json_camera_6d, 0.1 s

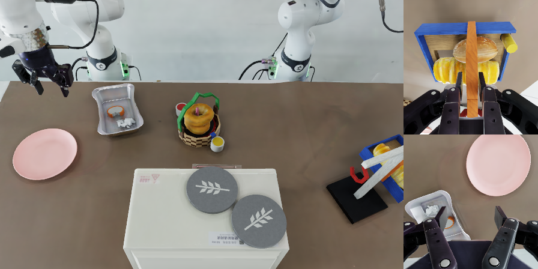R -408 -116 863, -4 60 80, -100 -9 1, 66. L 633 36 862, -35 63 70, 36 78 -51, 24. Camera 887, 3 -59 -80
{"right": {"position": [-0.408, -0.116, 0.863], "rotation": [-0.074, 0.796, -0.600, -0.996, -0.086, 0.009], "gripper": 0.066}, "left": {"position": [0.633, 0.036, 0.862], "rotation": [0.863, -0.073, 0.500, 0.364, 0.776, -0.515], "gripper": 0.024}}

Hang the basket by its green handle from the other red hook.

{"right": {"position": [-0.408, -0.117, 0.863], "rotation": [-0.075, 0.796, -0.600, -0.996, -0.087, 0.010], "gripper": 0.067}, "left": {"position": [0.634, 0.034, 0.853], "rotation": [0.861, -0.071, 0.503, 0.369, 0.767, -0.525], "gripper": 0.026}}
